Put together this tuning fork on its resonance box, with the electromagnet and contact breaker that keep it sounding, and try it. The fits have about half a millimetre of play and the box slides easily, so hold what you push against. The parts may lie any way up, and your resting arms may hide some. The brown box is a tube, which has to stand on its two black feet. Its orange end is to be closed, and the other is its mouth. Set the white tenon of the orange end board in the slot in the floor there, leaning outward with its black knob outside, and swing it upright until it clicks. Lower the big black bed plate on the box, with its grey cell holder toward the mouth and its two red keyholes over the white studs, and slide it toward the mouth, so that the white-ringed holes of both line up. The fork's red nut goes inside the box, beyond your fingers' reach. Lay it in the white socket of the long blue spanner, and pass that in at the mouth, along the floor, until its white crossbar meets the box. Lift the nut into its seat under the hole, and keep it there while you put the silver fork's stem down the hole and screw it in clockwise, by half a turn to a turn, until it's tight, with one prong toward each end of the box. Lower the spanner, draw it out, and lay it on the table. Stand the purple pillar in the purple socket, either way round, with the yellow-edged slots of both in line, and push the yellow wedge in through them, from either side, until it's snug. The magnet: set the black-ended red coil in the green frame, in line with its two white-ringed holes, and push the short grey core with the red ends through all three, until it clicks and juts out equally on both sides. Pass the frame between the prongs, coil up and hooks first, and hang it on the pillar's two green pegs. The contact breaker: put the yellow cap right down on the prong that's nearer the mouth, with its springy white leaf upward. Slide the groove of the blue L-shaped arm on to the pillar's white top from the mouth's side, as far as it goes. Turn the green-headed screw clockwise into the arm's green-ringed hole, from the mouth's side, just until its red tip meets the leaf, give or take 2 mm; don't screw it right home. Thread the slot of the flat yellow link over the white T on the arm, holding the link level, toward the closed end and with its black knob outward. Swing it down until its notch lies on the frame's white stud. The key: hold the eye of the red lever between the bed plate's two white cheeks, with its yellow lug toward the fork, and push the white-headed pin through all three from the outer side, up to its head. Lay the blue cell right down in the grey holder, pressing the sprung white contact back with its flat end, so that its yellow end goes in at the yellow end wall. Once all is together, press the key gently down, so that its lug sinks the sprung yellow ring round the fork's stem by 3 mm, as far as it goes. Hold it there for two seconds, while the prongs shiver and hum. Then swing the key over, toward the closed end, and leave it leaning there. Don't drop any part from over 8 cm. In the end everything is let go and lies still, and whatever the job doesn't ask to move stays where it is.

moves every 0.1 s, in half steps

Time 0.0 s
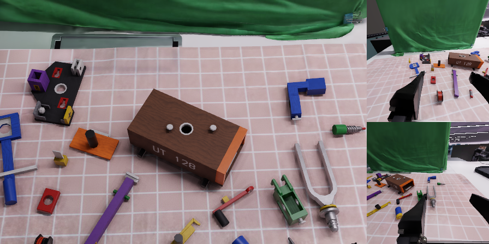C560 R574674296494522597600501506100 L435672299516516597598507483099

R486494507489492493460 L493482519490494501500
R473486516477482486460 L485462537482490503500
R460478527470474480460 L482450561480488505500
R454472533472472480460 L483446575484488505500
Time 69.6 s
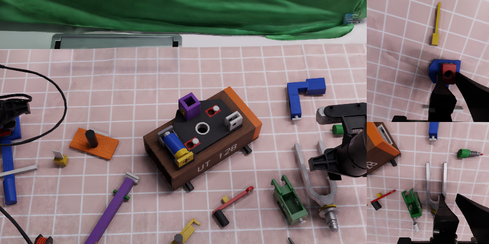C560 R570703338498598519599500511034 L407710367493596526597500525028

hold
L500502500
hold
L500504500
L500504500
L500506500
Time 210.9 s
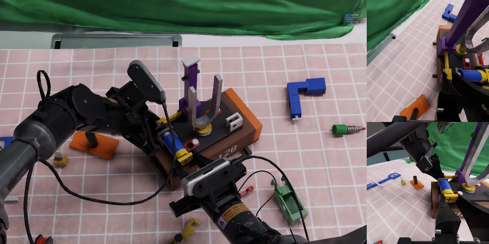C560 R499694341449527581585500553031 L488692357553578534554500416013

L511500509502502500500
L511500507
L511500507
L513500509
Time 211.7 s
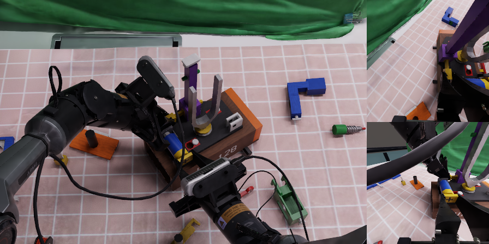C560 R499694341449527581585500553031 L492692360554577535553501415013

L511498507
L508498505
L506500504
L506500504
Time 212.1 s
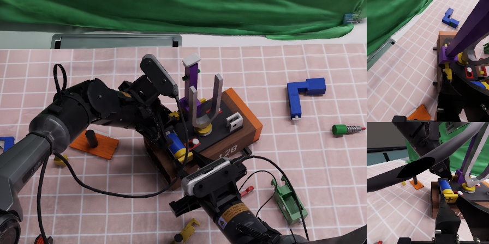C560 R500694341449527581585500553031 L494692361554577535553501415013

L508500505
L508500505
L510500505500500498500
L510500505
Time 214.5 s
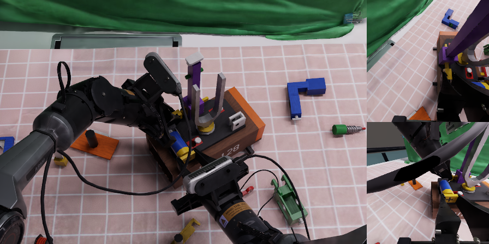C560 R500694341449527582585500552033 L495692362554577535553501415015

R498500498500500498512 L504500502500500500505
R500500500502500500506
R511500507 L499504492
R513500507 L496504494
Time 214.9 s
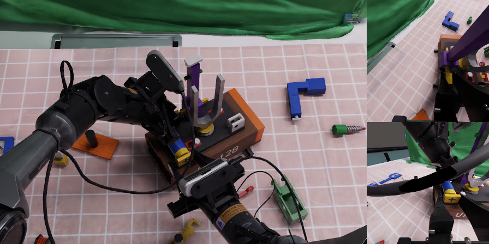C560 R499694340448527581584500554043 L496692363555576536553501415018

R511500507 L496504494
R511500507 L496504494
R510500505 L496504494
R508502503 L496502496
R518502493 L485494493
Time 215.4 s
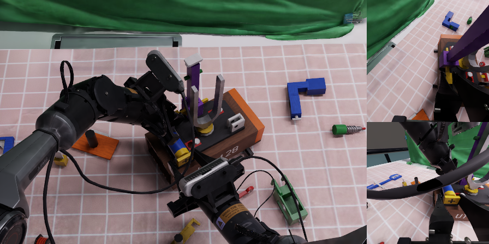C560 R498693341448525581584500554043 L496691363555576535553501415018

R527504484496504498500 L475486490
R536500467494504498500 L469474482
R539494459 L464464481
R557496456488500499500 L454464475498494502500
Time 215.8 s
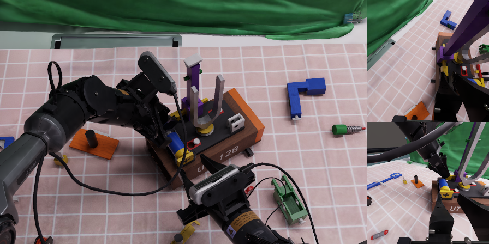C560 R503691336448527581584500554043 L493689359555577533553499415018

R571500457480498497500 L444468470496490504500
R581506460472498498500 L437472466494486506500
R583518462468498494500 L431482461490482507500
R585528462467500490500 L428490453489478509500
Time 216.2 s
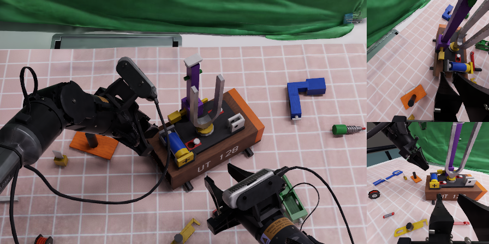C560 R516689330447536577584506554043 L483685352550580533559496419018

R585534460467500486500 L426496449487476509500
R560530470475500490500 L448496468492482507500
R560532468477504488500 L448500468492480507500
R568534465477506486500 L441504460492478507500
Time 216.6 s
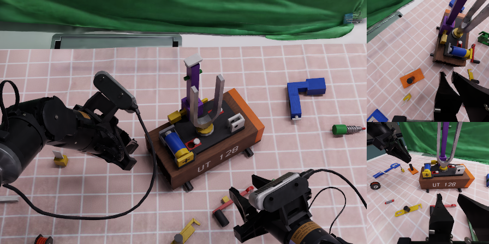C560 R526692326449547573584508553043 L474686344543585532568493427018

R581538462475508482500 L430506451491474509500
R560534470479506486500 L450502468494482506500
R560534466479508486500 L449504466494480506500
R569536463479510484500 L445506460493478509500
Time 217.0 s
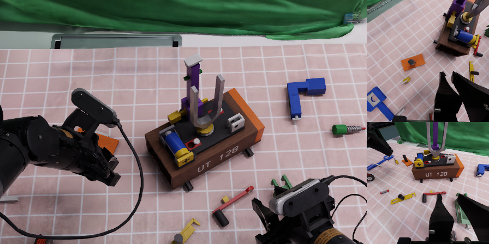C560 R536694322455556570586507550043 L466687336536588531576492435018

R583540456479514482500 L434510449491474509500
R562534465483510485500 L451504465494482506500
R560534464483512485500 L451506463494480506500
R567534461483514483500 L447508458495478508500
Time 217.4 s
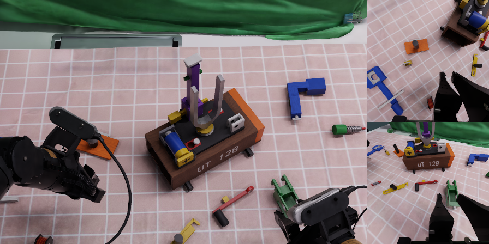C560 R546698317463564568589503545043 L458689328528591529583492445018

R581540452481518481500 L438514446493474511500
R561534461483514485500 L453510463495480508500
R536524473487508491500 L455510461497480508500
R517516485492504495500 L451512455497478508500
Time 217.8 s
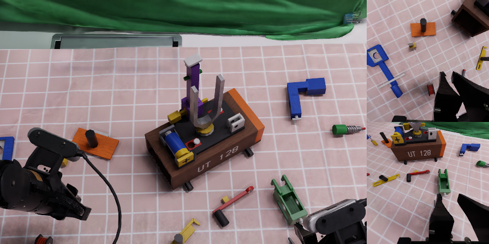C560 R553700313471569566591500541043 L450692320520594528589494455018

R511514489494504496500 L444514448495476508500
R511514489494504496500 L455510461497482508500
R511514489494504496500 L462508469498484506500
R507512491494504498500 L466508472500484506500
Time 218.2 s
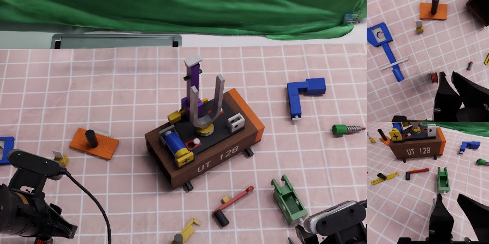C560 R554701312472571565592499540043 L443694312514595526594496465018

R506506496 L468508474500486506500
R502504498 L472506478500488506500
L477504484500490506500
L481502487500492504500
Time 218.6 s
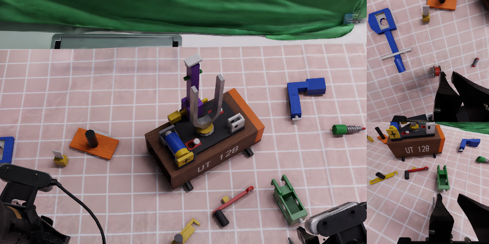C560 R555702312473571565592500539043 L440695308510596526596498471018

L481502489500492504500
L483502491502494504500
L483502491502494504500
L483502491502494504500
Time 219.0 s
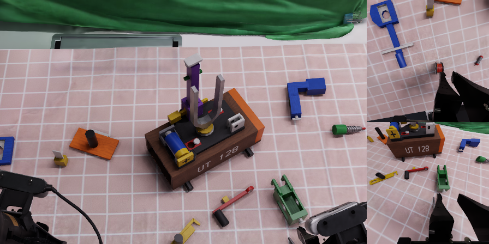C560 R555702312473571565592500539043 L438696305508596525597499475018

L486500497
L490498501
L492496503
L494496502
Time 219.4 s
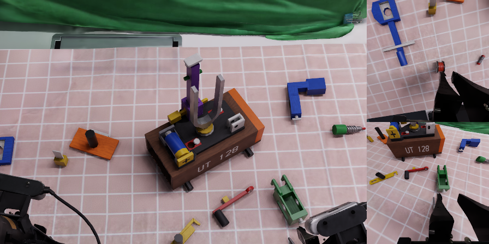C560 R555702312473571565592499539043 L437696305507597525597499476018

L494496502
L494498504
L496498504
L496498502
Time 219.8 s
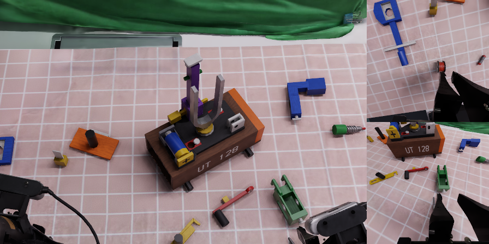C560 R555702312473571565592499539043 L437696305506596526597500476018

hold
hold
hold
hold
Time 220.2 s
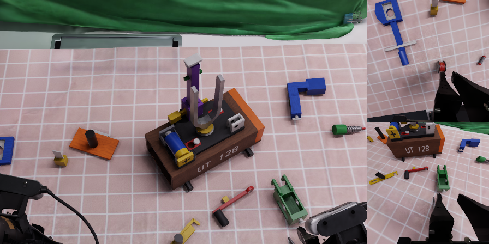C560 R555702312473571565592499539043 L437696305506596526597500476018

R497508508500500500516 L502512506500500500530
R493516517502500500516 L503524510500500500530
R490518525502500500508 L505532512500500500517
R488516529 L505536514
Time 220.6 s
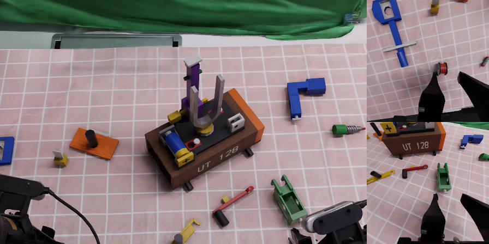C560 R554706313474573563592499538058 L436699306506596526597500477047

R490508525 L505526510
R488502525506498502500 L505522510
R488500527506498502500 L505522508
R490498523506498502500 L505518508
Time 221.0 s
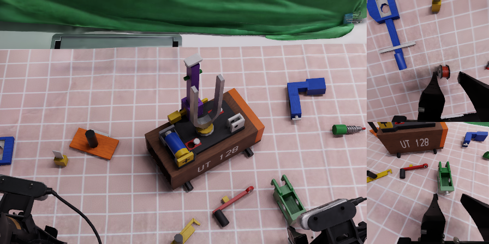C560 R554709315474573563592499539058 L437703307506596526597501477047

R490498523506500502500 L504518506
R490498523506500502500 L504518506
R490498523 L504518506
R490498525506498502500 L504518506
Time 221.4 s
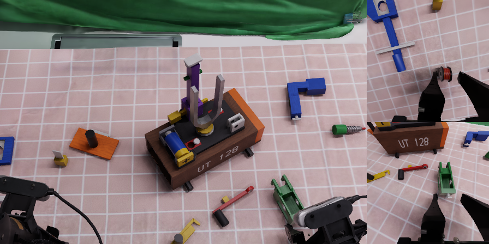C560 R553710316474573564592499538058 L436705308505596526597501477047

R488500525506498502500 L506520506
R488500523 L504518506
R491496521 L504514504
R493492517 L504508504
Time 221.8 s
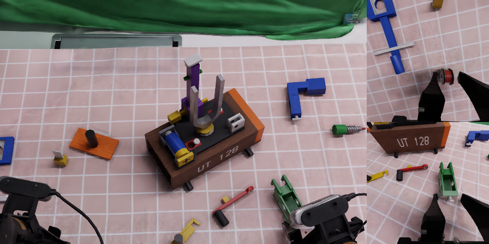C560 R552712318474572564592499539058 L437707308505596526597501477047

R493490515 L504506502
R493490513 L504504502
R495490512 L504504502
R495490512 L504504502
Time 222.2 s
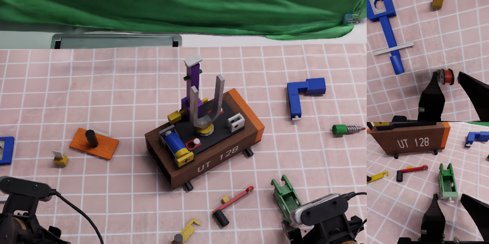C560 R552711319474572564592499539058 L437707308505596526597501477047

R495492510 L504504502
R496494506
R498498502
hold
